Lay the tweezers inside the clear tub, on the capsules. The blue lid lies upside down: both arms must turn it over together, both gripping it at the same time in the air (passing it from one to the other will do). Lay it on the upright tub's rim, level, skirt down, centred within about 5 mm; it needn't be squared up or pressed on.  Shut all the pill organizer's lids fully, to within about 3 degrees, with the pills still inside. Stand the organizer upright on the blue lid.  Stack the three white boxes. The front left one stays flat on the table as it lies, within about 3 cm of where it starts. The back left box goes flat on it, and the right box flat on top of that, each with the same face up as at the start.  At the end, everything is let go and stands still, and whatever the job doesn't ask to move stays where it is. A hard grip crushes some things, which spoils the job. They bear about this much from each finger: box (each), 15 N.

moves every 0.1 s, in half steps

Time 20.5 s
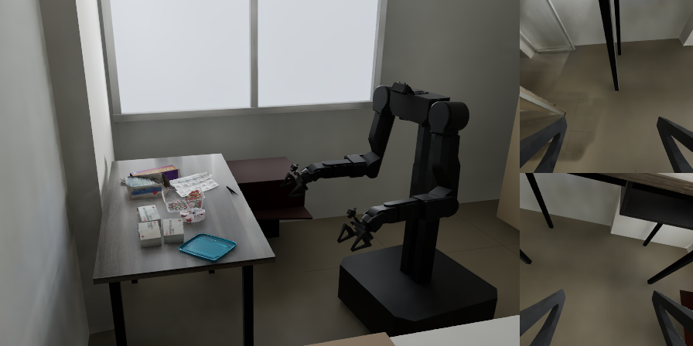C520 R531720788418553480466483593100e639697836 L585726662426556463464514592099e696698699

R509490499503492497460 L505490498502502496460
R516478492508482497460 L511480494502502494460
R523456496513474499460 L513460488500504494460
R532448496516468498471 L516450483501506492470
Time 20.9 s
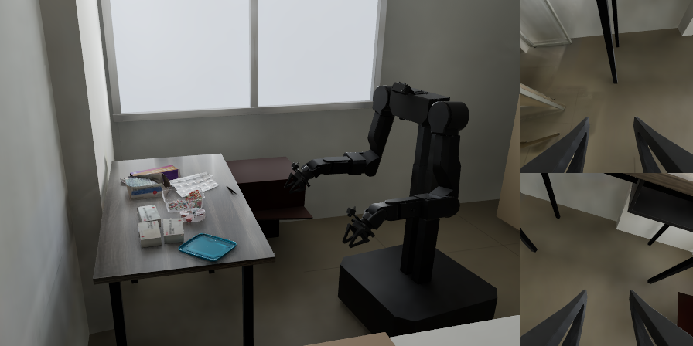C520 R534718788423558475457481588048e638696840 L587725663430562466467514593048e697697698

R534442490515466500487 L520440478501506492487
R536444491516466498500 L524436478502506490500
R537444489516464498500 L525430476500508489500
R536444491516464498500 L521426474499508491500
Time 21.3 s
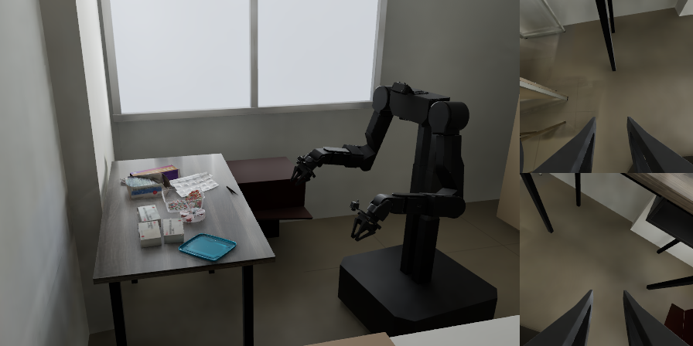C520 R542708787435566463434474571034e634690853 L594716661438574473475515596034e700695690

R536446491516466498500 L518424473501506492500
R535444488515466500500 L519428475501506492500
R536444487515464500500 L521434474499508491500
R533444488517464500500 L526442474500508489500
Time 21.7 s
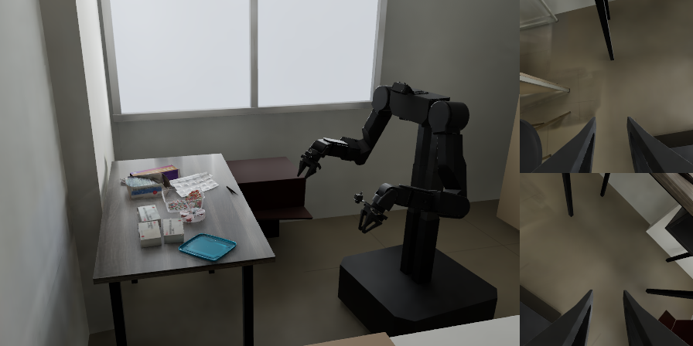C520 R551701787448574457418472550034e629684862 L600707658446581479482514597034e701691682

R537452489515464500500 L527446472500508489500
R540458486515464500500 L527448472500508489500
R543466490518464499500 L529452471501506487500e516456433
R544468488516464498500 L530454473501508487500e521446427
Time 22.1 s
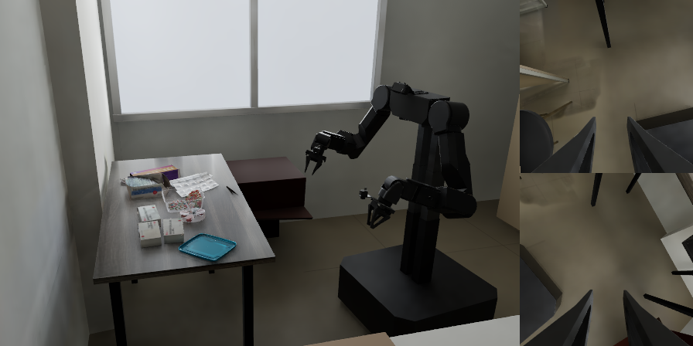C520 R559695785461580455408472528034e622678867 L606700655454587484488511599034e703686674

R545472490516466498500 L535460473497512486500
R549478490516464498500 L531466482501510487500
R554482490516464498500e449440529 L534468481503508486500e526432431
R553484491518466499500e445432529 L533466477503508488500e534404412
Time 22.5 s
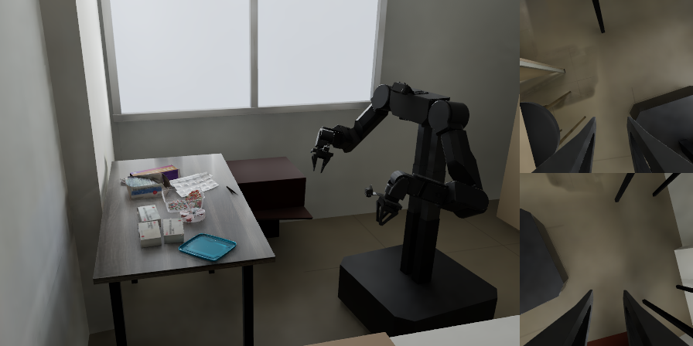C520 R571692783478587457403475500034e614669871 L616695651465593491496508600034e708674661

R555484498520462499500 L543470464494510483500
R556484490516462498500 L537476478500510483500
R557488488515464495500e448448500 L535482488504510484500e521412444
R556488490515464495500e442438500 L542478472499510482500e524404447
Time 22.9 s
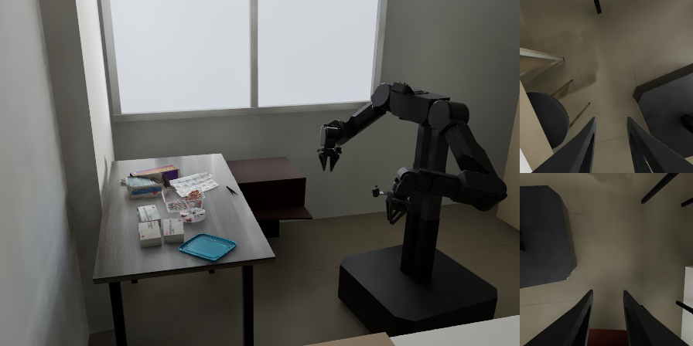C520 R582690782492592463405481474034e605660873 L625692647477597494504507600034e714656648

R550486503520464499500 L542476472499510482500
R556488495519464497500 L539480479502508484500
R560490490515464495500e448460474 L539486479505508483500e515420469
R556488484510466496500e446456474 L538484470500506483500e512416470
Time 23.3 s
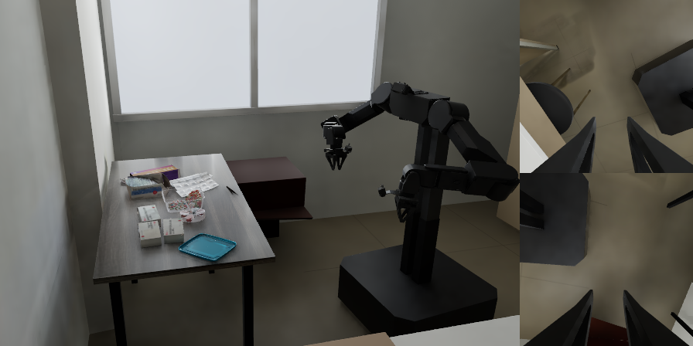C520 R593689781504596473414490451034e596652870 L633688644490599498512503599034e717642642

R536490495510476497500 L524486473497502490500
R527494502509482499500 L516492487500502494500
R530496501510480497500e468466483 L513494495504502495500e501454487
R528492494507480499500e461458480 L514494493504502495500e500444485
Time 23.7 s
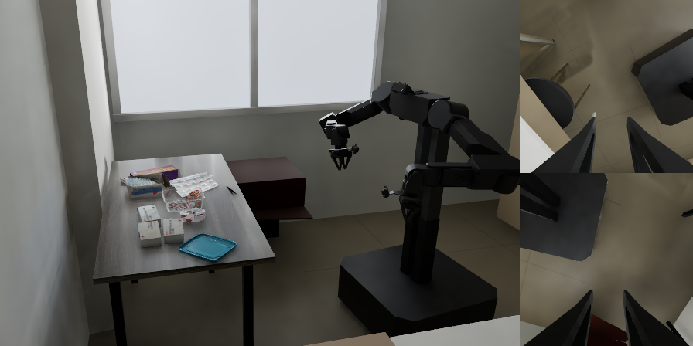C520 R599688781509597479420495441034e590647867 L636688643494600500515501599034e718634639

R522492500508484501500 L517488479497502492500
R518496503504490500500 L506492490
R520496499503490499500e477468488 L504496495503500497500e497466492
R519494497504488500500e470458483 L508496497e495458491
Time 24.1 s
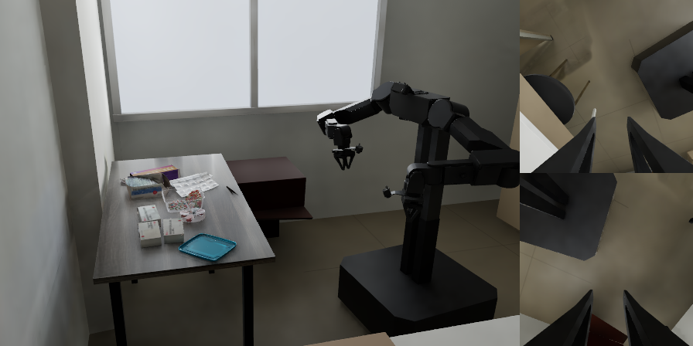C520 R603687780512598484425498434034e586642864 L639687641498600500517500599034e718627637

R512492503506486502500 L513490484498500495500
R516496502504488500500 L511492489
R516498502504490500500e480470485 L502494494e496472494
R510496497502492501500e481468488 L502496496e495474496
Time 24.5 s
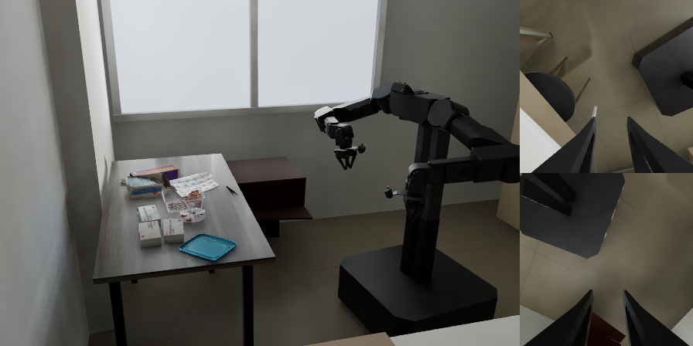C520 R605687780514598487428501430034e582638862 L640686640500600500518500598034e718622636

R499494502501494503500 L504492491
L499496497
L497496497
L497496497
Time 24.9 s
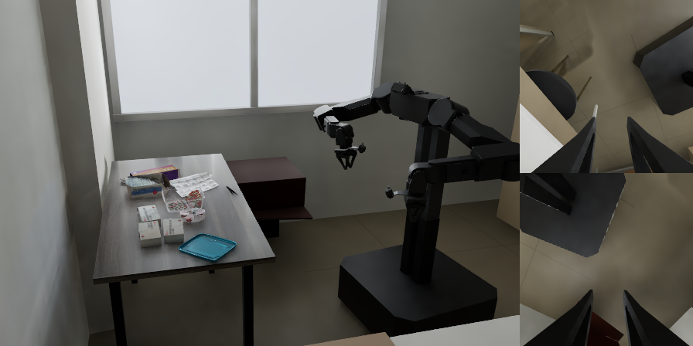C520 R605687780514598487429501430034e581636861 L641686639500600499517501598034e718621636

L497496497
hold
hold
hold
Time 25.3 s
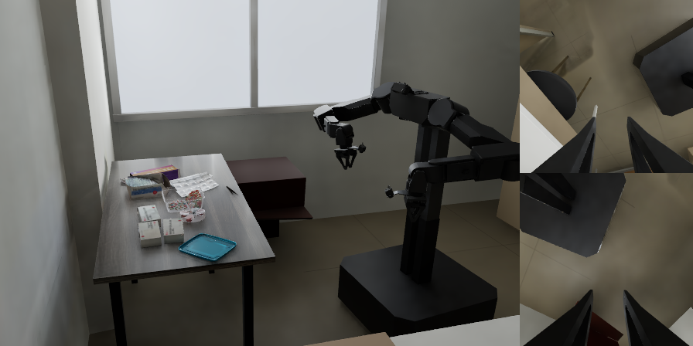C520 R605687780513598487429501429034e581636861 L640686639500600500517500599034e718621636

B505501498
B510502497
B515502496
B519503495
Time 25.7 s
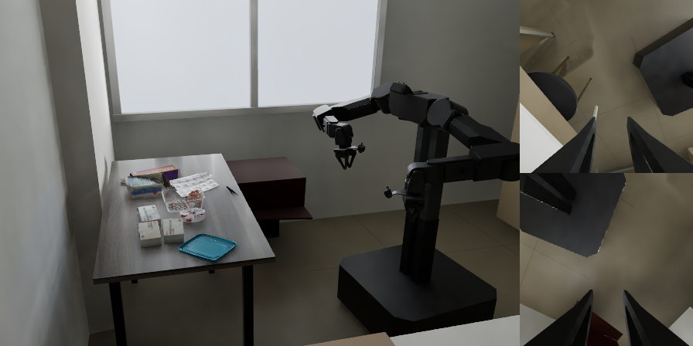C520 R604687780513598487429501430034e580636861 L639686639500600500517500599034e716621636

B521503495
B521504495
B521504495
B520504495
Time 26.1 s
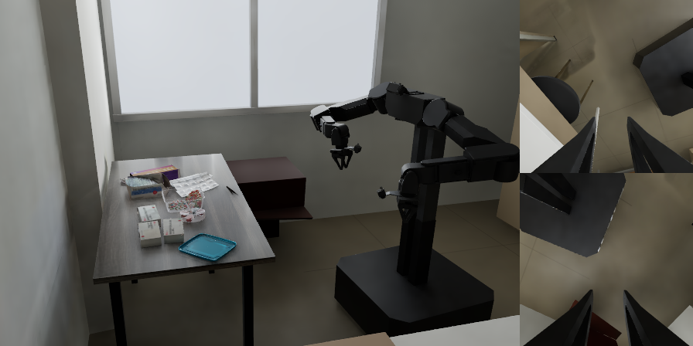C520 R599687778513598487428501430034e576636860 L632686637500600500518500598034e710620633

B520504495
B520504495
B520503495
B521503495
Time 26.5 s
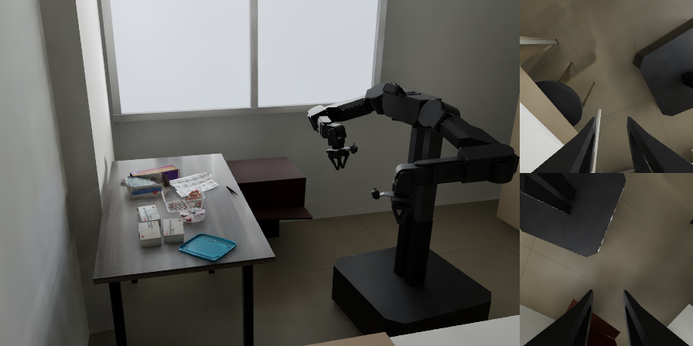C520 R595687777513598487428501431034e573636858 L626686635500600500519500598034e704620630

B521503495
B521504495
B521504495
B520504495
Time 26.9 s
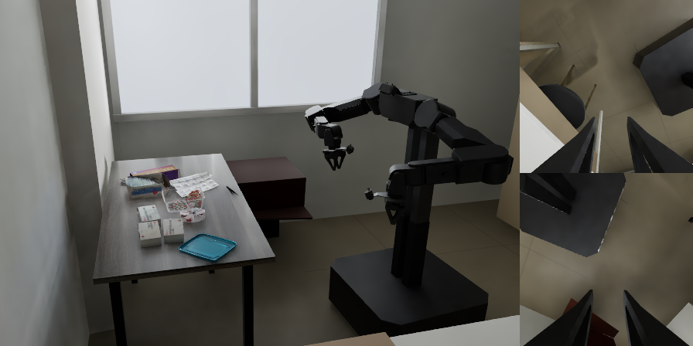C520 R590687776513598487427501432034e569636857 L621686633500600500520500598034e698620628

B520504495
B520504495
B521504495
B521504495
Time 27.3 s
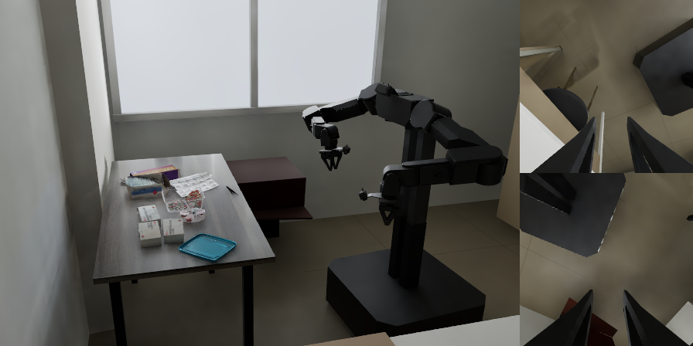C520 R586687774513598487426501433034e566636856 L615686632500600500521500598034e692620625

B521504495
B521504495
B520504495
B520504495
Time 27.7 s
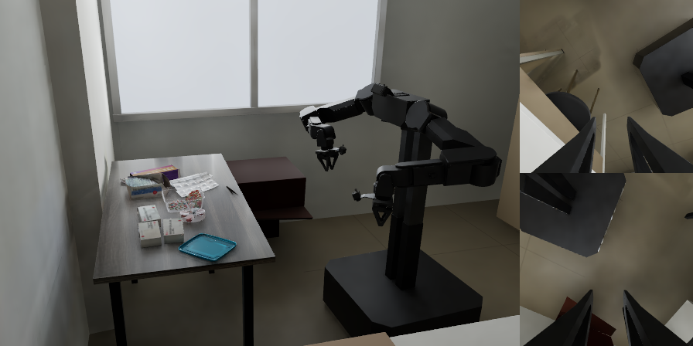C520 R582687773513598487426501433034e563636855 L609686630500600500522500598034e687620623

B520504495
B520504495
B521504495
B521504495
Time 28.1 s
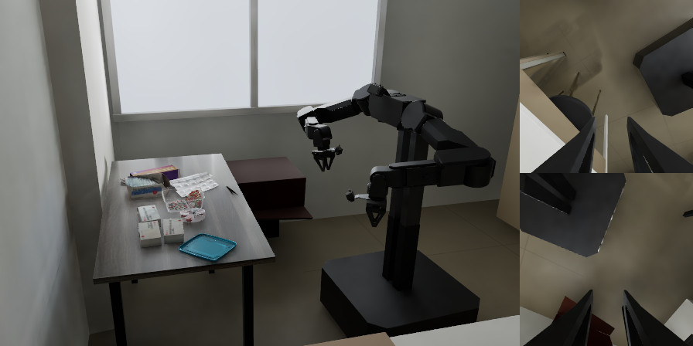C520 R577687772513598487425501434034e559636854 L603686628500600500523500597034e680620620

B521504495
B521504495
B520504495
B520504495
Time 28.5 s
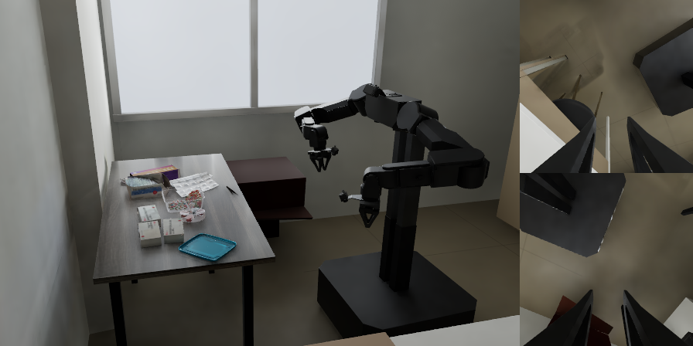C520 R573687770512598486424501435034e555636853 L597686627500600500524500597034e674620618

B520504495
B520504495
B521503495
B521503495
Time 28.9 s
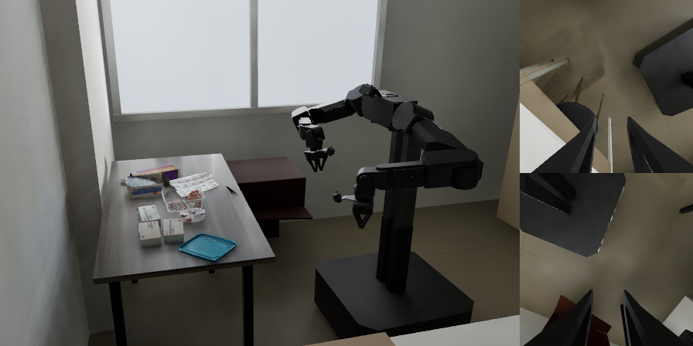C520 R568687769512598486423501436034e551636852 L591686626500600500525500597034e668620616

B521503495
B520504495
B520504495
B520504495
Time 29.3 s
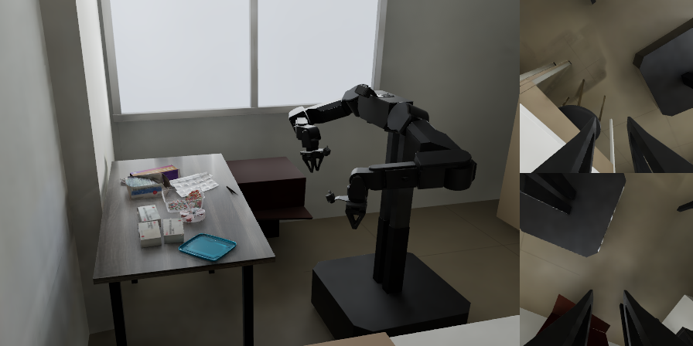C520 R564687768512598486423501436034e548636851 L585686624500600500526500596034e662620614

B520504495
B521504495
B521504495
B521504495
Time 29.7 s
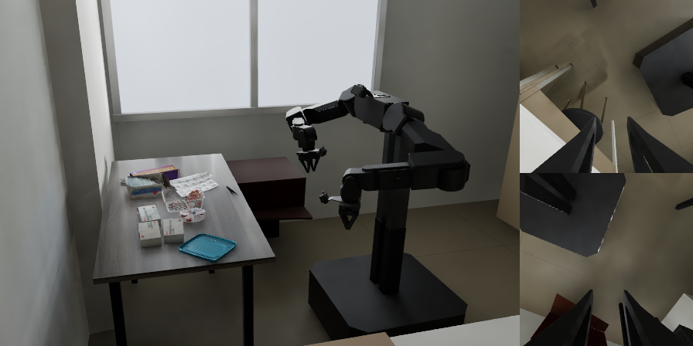C520 R560687767512598486422501437034e545636850 L580686623500600500527500596034e657620612

B521504495
B520504495
B520504495
B520504495
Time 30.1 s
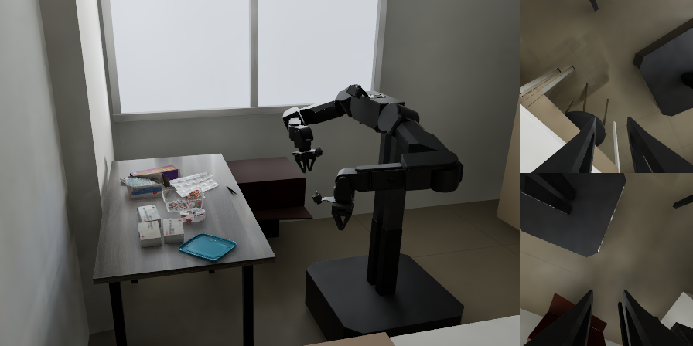C520 R555687766512598486421501438034e540636849 L573686622500600500528500596034e650620610

B520504495
B520504495
B521504495
B521504495
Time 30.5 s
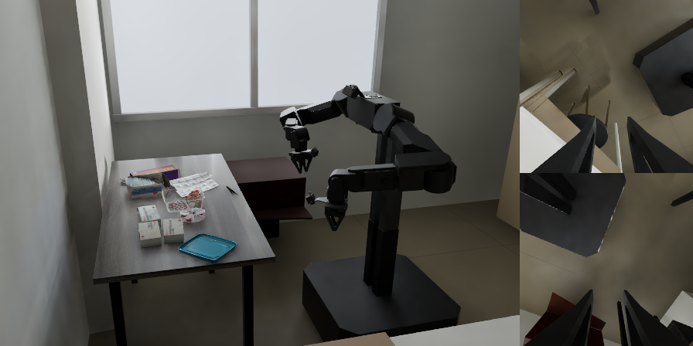C520 R550687765512598486421501439034e537636848 L567686621500600500529500596034e644620608

B521504495
B521504495
B520504495
B520504495
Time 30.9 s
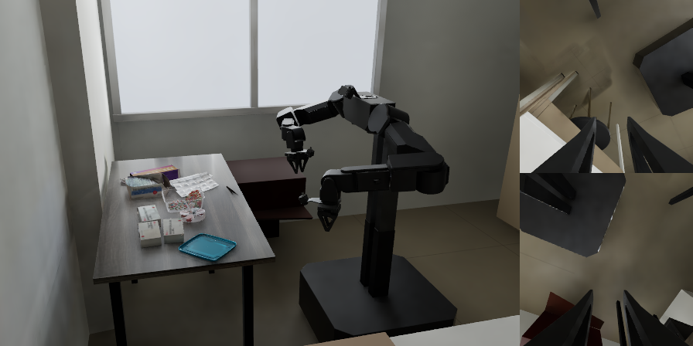C520 R546687764511598486420501440034e533636847 L561686619500600500530500595034e637620606

B520504495
B520504495
B520504495
B520504495
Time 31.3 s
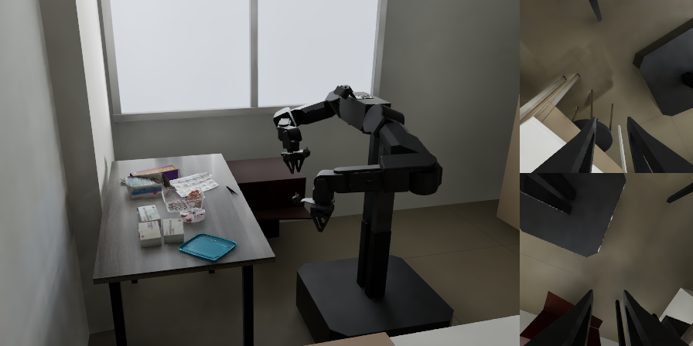C520 R541687763511598486420501441034e530636847 L555686618500600500531500595034e631620604

B520504495
B520504495
B521504495
B521504495
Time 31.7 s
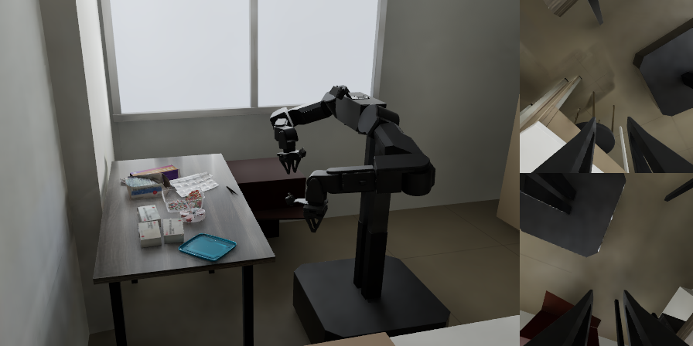C520 R538687762511598485419501441034e526636846 L550686617500600500532500595034e626620602

B521504495
B521504495
B520503495
B520503495
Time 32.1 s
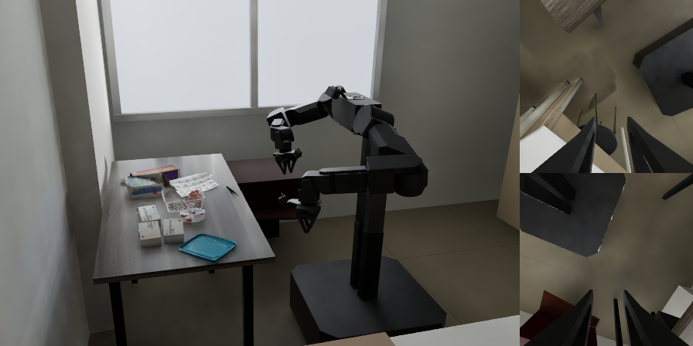C520 R532687761511598485418501442034e522636845 L543686616500600500533500594034e619620600

B520503495
B520503495
B521503495
B521503495
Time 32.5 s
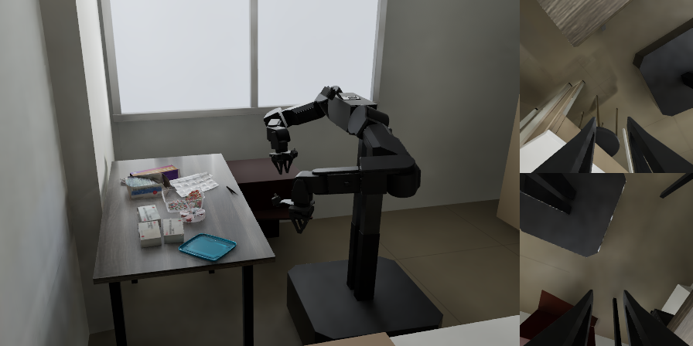C520 R529687760511598485418501443034e519636844 L538686615500600500534500594034e614620599

B521503495
B521502495
B520502495
B520502495
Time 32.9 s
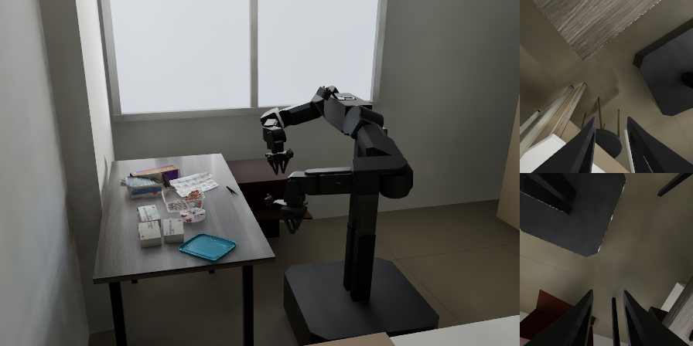C520 R523687759511598485417501444034e515636843 L531686614500600500535500594034e607620597

B520502495
B521502495
B521502495
B521502495
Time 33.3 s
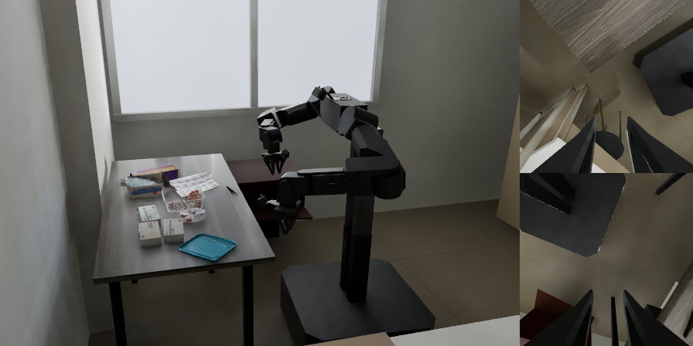C520 R520687759511598485417501445034e512636843 L526686614500600500536500593034e601620596

B521502495
B521502495
B521502495
B521502495
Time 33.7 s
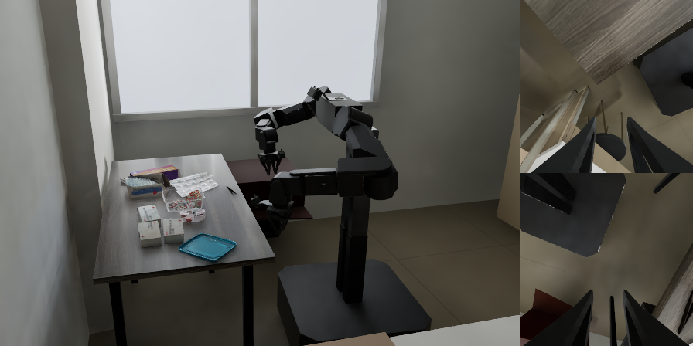C520 R514687758510598485416501446034e508636842 L519686613500600500537500593034e594620594

B521502495
B521502495
B521502495
B520502495
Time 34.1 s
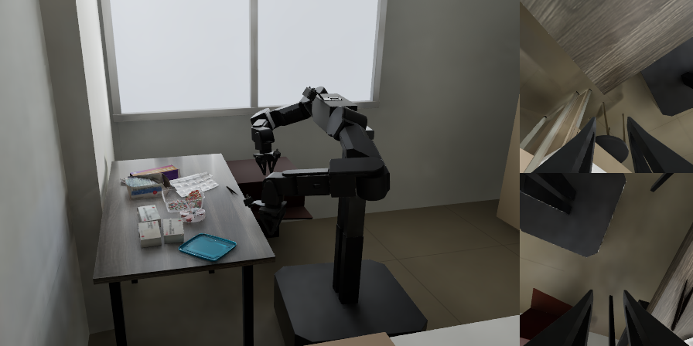C520 R510687757510598485416501446034e504636842 L513686612500600500538500592034e588620592

B520502496
B520502496
B521502495
B521502495
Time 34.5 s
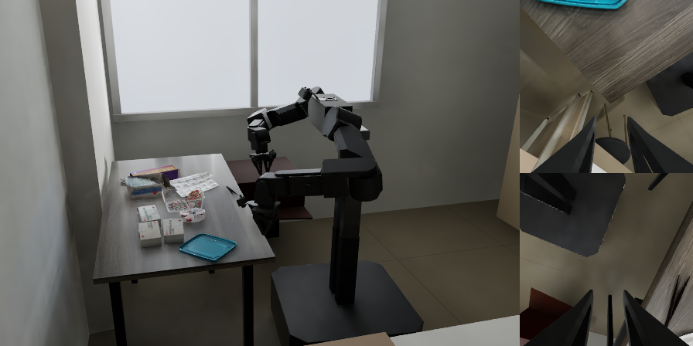C520 R505687757510598485415501447034e500636841 L507686611500600500539500592034e582620591

B521502495
B521502495
B521502495
B521501495
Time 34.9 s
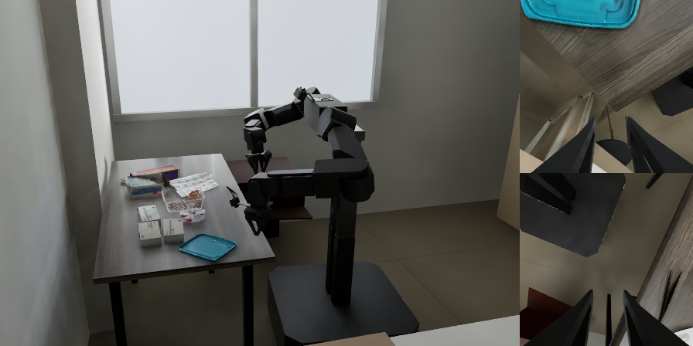C520 R501687756510598485415501448034e497636841 L502686611500600500540500592034e576620590

B521501495
B521502495
B521502495
B521502495
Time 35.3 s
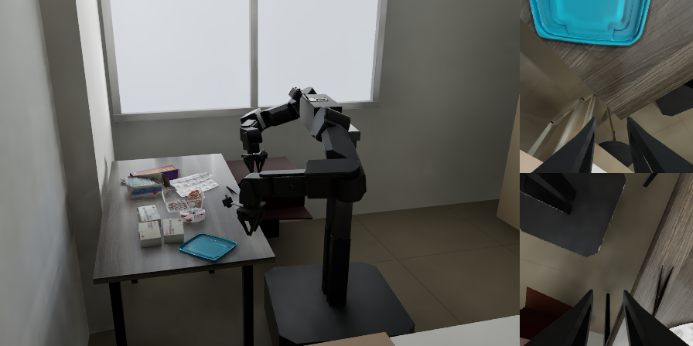C520 R496687756510598484414501449034e493636840 L495686611500600500541500591034e569620589

B520502495
B520502495
B520502495
B521502495
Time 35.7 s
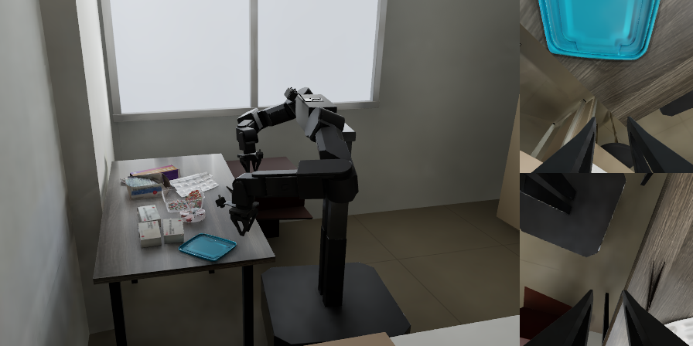C520 R491687756510598484413501450034e489636840 L489686610500600500542500591034e563620588

B521502495
B521502495
B521502495
B521502495
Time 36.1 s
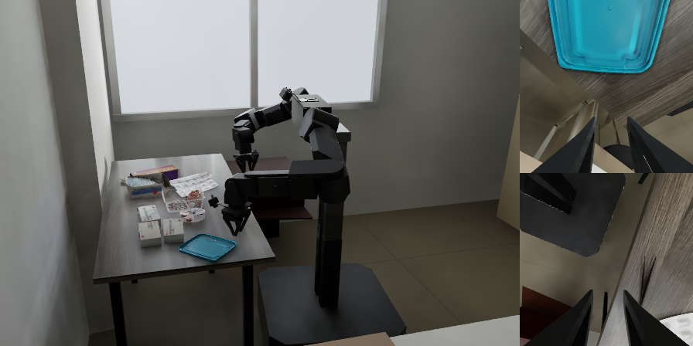C520 R487687755510598484413501451034e486636840 L484686610500600500542500591034e557620587

B521502495
B521502495
B521502495
B521502495
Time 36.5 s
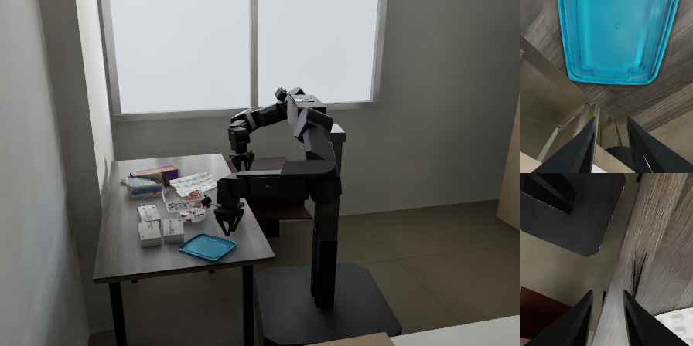C520 R482687755509598484412501452034e481636839 L477686610500600500544500590034e550620585

B521502495
B520502495
B520502495
B520502495
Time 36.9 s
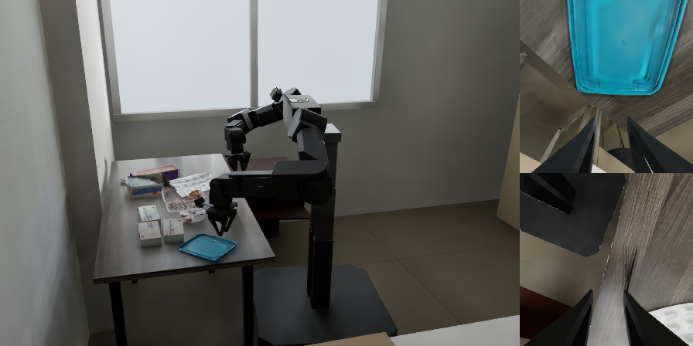C520 R478687755509598484412501453034e478636839 L471686610500600500544500590034e544620585

B521502495
B521502495
B521502495
B521502495
